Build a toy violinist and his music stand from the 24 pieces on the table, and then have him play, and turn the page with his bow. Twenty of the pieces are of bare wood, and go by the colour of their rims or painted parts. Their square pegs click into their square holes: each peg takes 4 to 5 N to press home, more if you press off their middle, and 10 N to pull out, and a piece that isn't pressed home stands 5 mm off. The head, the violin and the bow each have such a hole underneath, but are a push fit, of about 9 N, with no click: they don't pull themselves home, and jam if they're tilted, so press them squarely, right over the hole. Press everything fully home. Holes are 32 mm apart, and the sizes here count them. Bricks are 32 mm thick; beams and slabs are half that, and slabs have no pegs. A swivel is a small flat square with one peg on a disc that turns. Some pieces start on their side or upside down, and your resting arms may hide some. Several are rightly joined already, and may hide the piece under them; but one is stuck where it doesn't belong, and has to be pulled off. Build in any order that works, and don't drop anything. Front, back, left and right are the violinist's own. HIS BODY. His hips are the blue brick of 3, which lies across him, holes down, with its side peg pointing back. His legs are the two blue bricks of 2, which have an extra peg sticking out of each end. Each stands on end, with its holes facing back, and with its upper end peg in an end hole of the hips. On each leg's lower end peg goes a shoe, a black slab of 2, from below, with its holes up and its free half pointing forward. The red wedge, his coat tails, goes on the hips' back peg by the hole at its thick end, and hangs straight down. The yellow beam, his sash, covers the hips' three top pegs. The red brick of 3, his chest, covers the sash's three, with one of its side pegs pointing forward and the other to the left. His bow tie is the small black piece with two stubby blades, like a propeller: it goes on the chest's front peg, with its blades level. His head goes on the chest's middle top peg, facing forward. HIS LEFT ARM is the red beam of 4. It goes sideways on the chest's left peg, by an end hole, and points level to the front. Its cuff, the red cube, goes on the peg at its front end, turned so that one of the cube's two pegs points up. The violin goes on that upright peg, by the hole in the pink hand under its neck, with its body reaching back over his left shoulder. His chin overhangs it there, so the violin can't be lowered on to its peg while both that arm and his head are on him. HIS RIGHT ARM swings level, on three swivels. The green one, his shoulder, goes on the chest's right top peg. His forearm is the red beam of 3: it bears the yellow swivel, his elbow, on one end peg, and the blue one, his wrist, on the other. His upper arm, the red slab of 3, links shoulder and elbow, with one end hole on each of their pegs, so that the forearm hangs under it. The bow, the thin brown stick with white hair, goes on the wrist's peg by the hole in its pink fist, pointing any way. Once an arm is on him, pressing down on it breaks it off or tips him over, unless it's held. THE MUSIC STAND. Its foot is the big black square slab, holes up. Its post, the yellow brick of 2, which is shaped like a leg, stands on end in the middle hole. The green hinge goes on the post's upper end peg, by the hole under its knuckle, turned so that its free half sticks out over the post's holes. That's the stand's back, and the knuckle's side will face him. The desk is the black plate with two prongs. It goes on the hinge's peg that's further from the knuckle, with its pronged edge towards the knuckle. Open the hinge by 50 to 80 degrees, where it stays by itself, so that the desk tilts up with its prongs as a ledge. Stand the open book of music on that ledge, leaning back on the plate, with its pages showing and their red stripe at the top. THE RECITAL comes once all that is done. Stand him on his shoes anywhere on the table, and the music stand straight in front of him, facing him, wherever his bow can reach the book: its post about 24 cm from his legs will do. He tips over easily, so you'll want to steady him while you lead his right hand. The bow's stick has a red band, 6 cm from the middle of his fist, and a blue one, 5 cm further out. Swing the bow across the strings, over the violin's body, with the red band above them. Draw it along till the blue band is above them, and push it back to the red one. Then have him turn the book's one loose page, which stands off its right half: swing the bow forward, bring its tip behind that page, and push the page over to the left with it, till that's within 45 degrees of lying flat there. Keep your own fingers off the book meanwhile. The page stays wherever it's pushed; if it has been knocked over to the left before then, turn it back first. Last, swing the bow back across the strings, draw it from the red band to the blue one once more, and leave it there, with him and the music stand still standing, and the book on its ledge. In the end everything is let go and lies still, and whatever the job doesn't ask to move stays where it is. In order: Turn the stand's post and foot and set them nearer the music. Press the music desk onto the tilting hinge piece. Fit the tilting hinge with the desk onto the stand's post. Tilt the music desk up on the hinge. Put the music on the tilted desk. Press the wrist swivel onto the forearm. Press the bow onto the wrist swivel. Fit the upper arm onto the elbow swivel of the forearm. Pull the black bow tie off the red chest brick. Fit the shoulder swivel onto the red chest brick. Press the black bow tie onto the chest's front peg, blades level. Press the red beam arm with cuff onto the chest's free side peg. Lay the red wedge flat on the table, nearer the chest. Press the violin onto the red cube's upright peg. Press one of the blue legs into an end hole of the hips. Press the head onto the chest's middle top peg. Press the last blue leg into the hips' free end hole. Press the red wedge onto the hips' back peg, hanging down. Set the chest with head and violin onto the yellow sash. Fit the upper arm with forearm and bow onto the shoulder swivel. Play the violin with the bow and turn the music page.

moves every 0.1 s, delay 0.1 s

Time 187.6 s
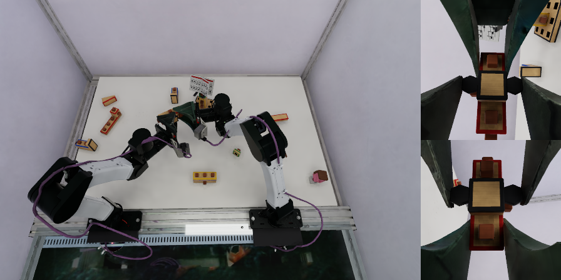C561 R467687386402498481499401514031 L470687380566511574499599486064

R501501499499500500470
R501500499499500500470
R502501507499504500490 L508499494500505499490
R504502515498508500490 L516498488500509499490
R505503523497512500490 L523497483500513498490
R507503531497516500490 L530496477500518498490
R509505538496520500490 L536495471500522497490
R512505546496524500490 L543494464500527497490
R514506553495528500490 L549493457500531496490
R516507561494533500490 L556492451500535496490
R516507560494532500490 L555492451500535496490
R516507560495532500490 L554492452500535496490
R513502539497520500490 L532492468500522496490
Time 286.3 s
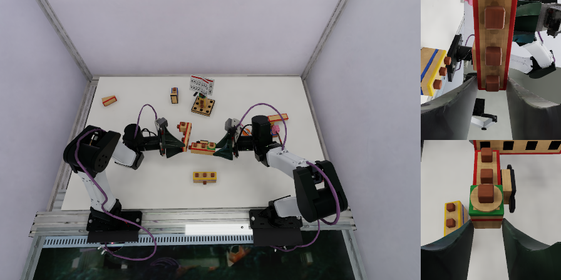C561 R506698352403522508511516598031 L478698354599503513501401513031

L501507502
L500507502
L500507502
L500507502
L500504501
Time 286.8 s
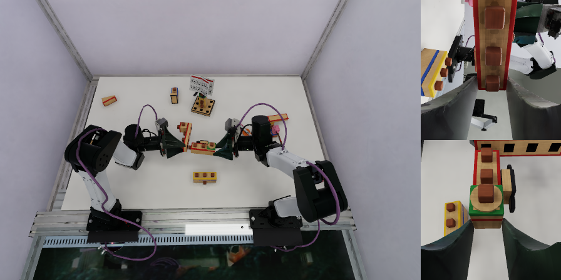C561 R506698352403522508511516598031 L479699355599503514501401514031

hold
hold
hold
hold
hold
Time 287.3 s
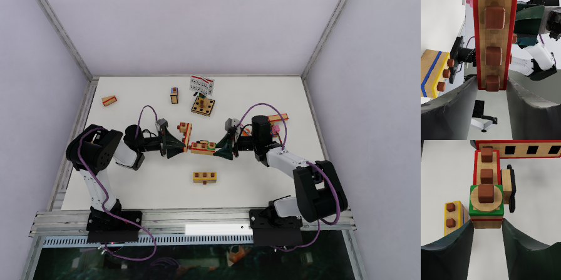C561 R506698352403522508511516598031 L479699355599503515501401514031

L501501500
hold
L502501499
L502501499
L502501500
L502501500
L503501500
L503501500
L504501500
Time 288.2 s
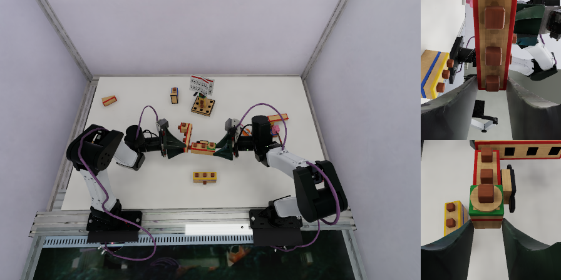C561 R506698352403522508511516598031 L480699355599503515501401514031

L504501500
L504501500
L504501500
L503500499
L503500499
L503500499
L503500499
L503500499
L503500499
